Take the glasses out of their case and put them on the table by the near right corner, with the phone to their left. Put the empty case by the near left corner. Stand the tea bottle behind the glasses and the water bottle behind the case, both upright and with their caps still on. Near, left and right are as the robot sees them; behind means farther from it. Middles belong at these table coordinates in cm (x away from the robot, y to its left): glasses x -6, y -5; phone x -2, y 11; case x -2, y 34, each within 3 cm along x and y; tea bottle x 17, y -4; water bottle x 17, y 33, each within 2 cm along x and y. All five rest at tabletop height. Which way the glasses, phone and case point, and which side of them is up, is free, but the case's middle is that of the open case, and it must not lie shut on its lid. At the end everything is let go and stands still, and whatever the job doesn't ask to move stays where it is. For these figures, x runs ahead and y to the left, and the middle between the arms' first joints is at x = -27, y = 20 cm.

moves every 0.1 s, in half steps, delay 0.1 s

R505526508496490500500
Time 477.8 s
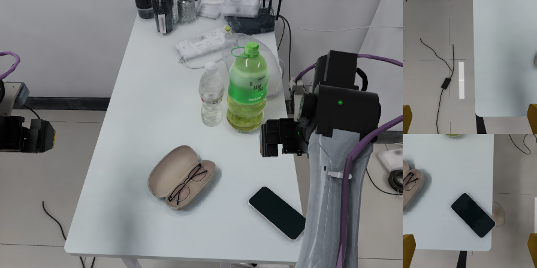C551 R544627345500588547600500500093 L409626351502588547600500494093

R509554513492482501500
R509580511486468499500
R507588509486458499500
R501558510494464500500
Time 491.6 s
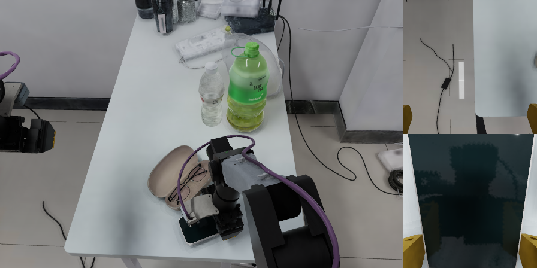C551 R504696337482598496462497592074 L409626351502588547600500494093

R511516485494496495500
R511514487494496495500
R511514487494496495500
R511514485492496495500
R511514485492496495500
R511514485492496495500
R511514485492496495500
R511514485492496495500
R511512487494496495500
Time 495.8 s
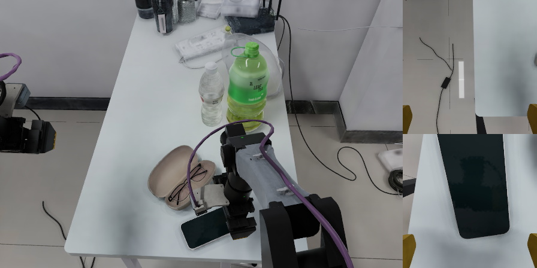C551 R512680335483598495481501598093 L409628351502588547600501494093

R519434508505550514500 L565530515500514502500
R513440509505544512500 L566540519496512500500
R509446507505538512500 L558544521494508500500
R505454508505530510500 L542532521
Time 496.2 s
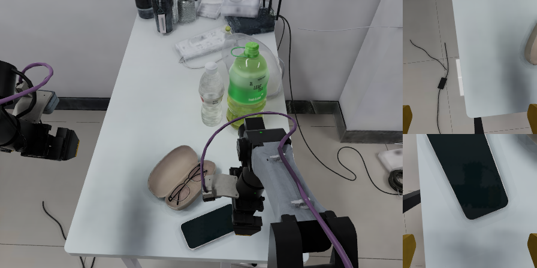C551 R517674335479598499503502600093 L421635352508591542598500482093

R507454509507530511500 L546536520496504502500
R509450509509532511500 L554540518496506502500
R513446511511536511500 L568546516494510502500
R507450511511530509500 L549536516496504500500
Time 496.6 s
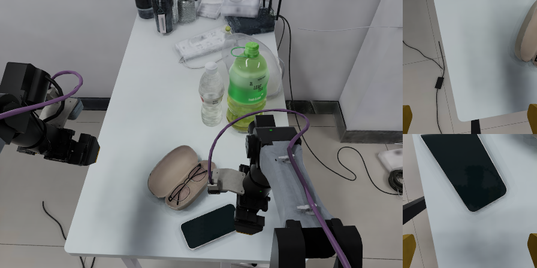C551 R520671335477597502517502599093 L431641353510592537597500475093

R507450513511530509500 L549534516496504502495
R507450513511532509500 L553538514496504502495
R513448513511536511500 L569546512494510502500
R507452513511528509500 L551538512494506502500
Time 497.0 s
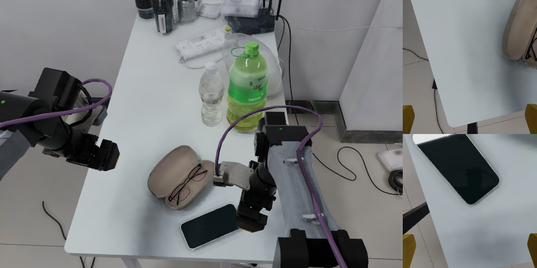C551 R522668335476597506530502595093 L441647353512594533595499468089

R507450513513530509500 L549538512496504502491
R509450513513532509500 L553540512496506502491
R515446513513536509500 L569550508494510504495
R509450513513528509500 L551540510496506502500
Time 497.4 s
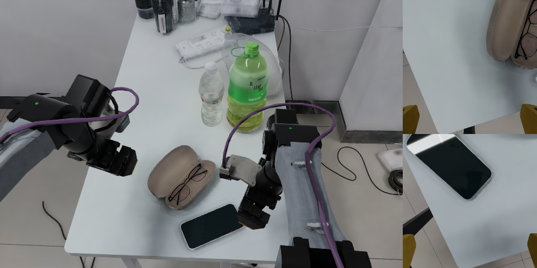C551 R525664336476597510544502590093 L450653354513595528592499461081

R507450513513528509500 L553534516498506502491
R509450513513532509500 L560528519500506502491
R515444515515536509500 L576532524500510500495
R517440515517538509500 L584536521500514500488
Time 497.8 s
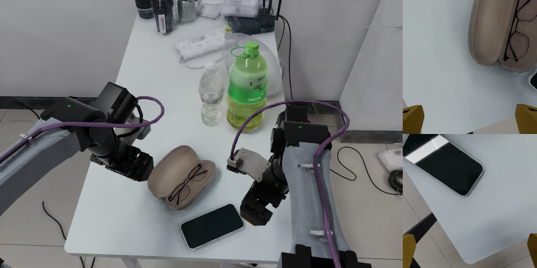C551 R528661336476596514555502583093 L459661354512597523589499455073

R517440515517540509500 L580534521500512500488
R517442513517540509500 L578532520500512500494
R517442515517540507500 L578538518500512500490
R517442515517540507500 L576544516498512500490
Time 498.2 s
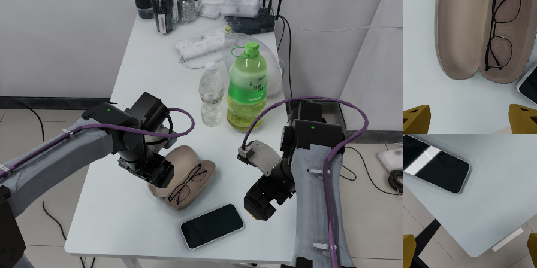C551 R532656336478595521570501572093 L471669354512598518585499447057

R517442517517540507500 L575548514498512502494
R523438514519544506500 L567554510496510502500
R527436514519548506500 L556562503494510504500
R523442514518538504500 L538546503496506502500
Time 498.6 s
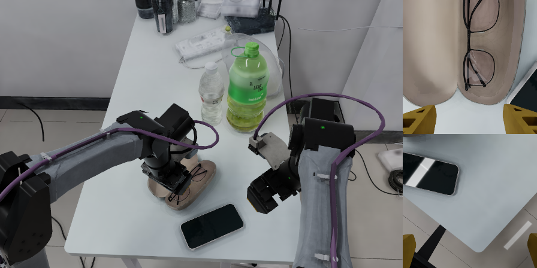C551 R536652337480594527582501557093 L480680354510599513580500441052

R525438514518540502500 L527526506
R529436514518546502500 L519508508
R535430515520554500500 L515502507
R541428513520558500500 L510502503
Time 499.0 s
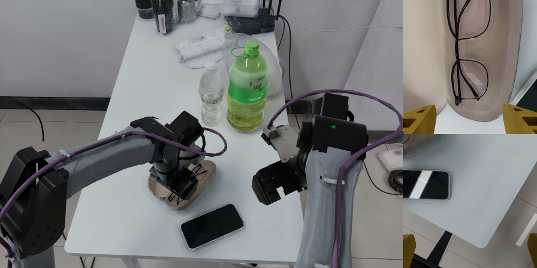C551 R540646337484593533592502539093 L482683354510599513580500440052

R543428512520558498500 L508504501
R545430510520560498500 L508504501
R548440516516560497500 L508504501
R552450520512562497500 L508504499
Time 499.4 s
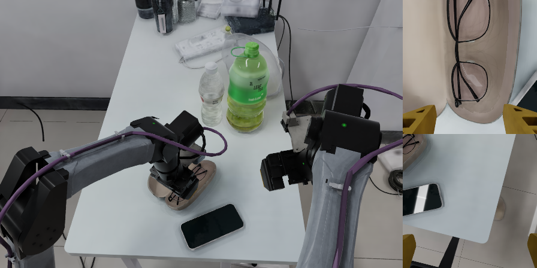C551 R545640338493592538599502514093 L482683355510599513580500440052

R554446520512562497500 L508504499
R556446519514562497500 L508504499
R556444517514562495500 L506504500
R553442516513562493500 L506504501
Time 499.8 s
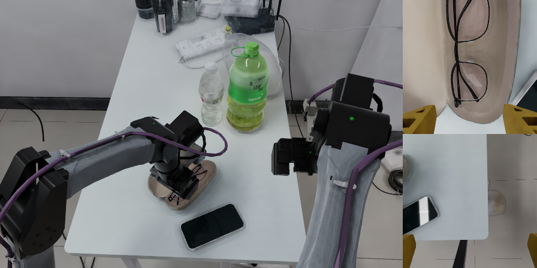C551 R551635339503591541599502488093 L482683354510599513580500439052

R543452514513548493500 L506504501
R541458515513544493500 L506504501
R539462515513540493500 L506502501
R540458519515540491500 L506502501
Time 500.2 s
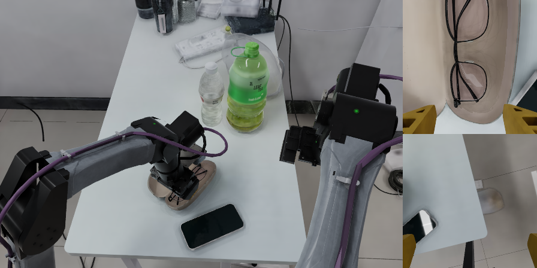C551 R555631339512591540595501468093 L482683354510599513580500439052

R536460519515532491500 L506500501
R532464517515528491500 L504498504
R532464519515526491500 L504498504
R532464521515524491500 L504498504
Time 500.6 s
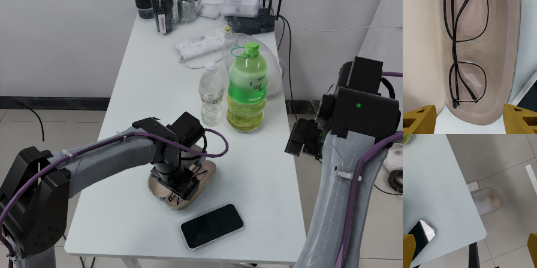C551 R558629339518590539591500458093 L483684354510599512580500440052

R528466522515520491500 L504496504
R528468522515520491500 L504496504
R528468524515520489500 L504496504
R526468524515516489500 L504496504
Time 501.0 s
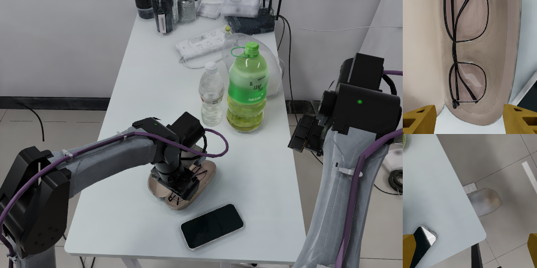C551 R560628340522590538587500450093 L483684354510599512580500440052

R522468522515512491500 L504496502
R518468523515508491500
R516468521517508491500
R516470521515506491500
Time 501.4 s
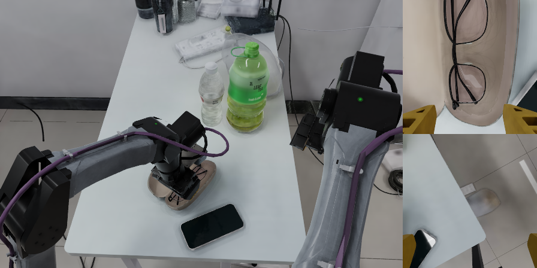C551 R561628340523590538586500448093 L483684354510599513580500440052

R516470521515506491500
R516470521515506491500
R516470521515506491500
R516470521515506491500
R516470521515506491500
R516470521515506491500
R514472521515504491500
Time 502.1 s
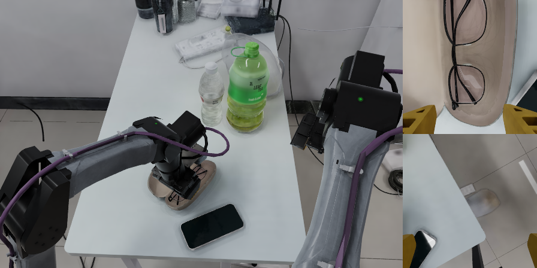C551 R561627340524589538585499448093 L483683355510599513580500440052

R512478519513504493500
R507486515510502495500
R505488514508500497500
R503488512508500497500
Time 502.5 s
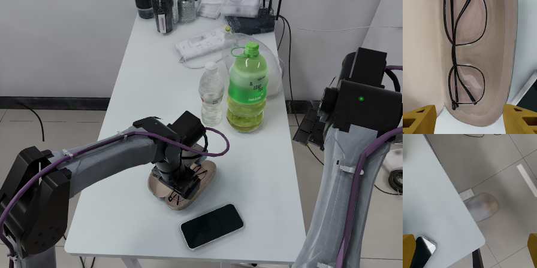C551 R562626341527588540584499446093 L483683355510599513580500440052

R503488512508500497500
R503490512508500497500
R503490512508500497500
R503490512506500498500
R503490512506500498500
R503490512506500498500
R503492510506500498500
R503494510
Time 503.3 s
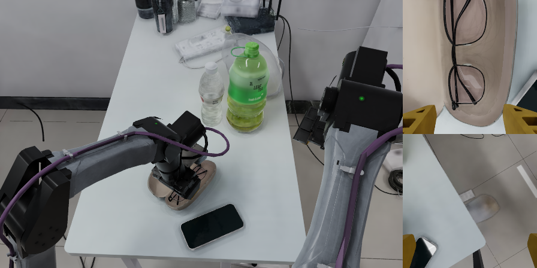C551 R562625342527587541584499446093 L483683355510599513580500440052

R503494510
R503494510
R503494508
R501496508
R501496508
R501494508
R503496508
R503496508
R503496508
R503496508
R503496508
R500496506
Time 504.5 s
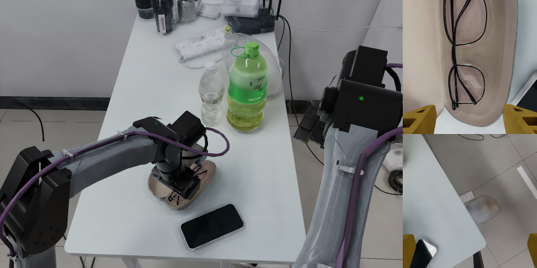C551 R562625342527587542584500445093 L483683355510599513580500440052

R500496506
R500498504
R500498504
R500498504
R500498504 L507516507
R500498504 L513530515504500498500
R500498504 L511542513
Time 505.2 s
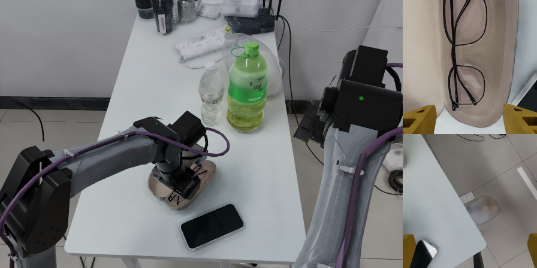C551 R563624342528586542584500446093 L484685355509599512580500440052

L511542513504500496500
L507540507
L500542500
L496540496
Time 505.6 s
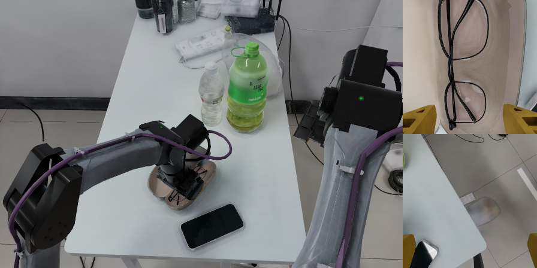C551 R563624343528586543584500446093 L485689357511599513580499440052

L494536495500500502500
L494534495
L494534495498500502500
L493536491
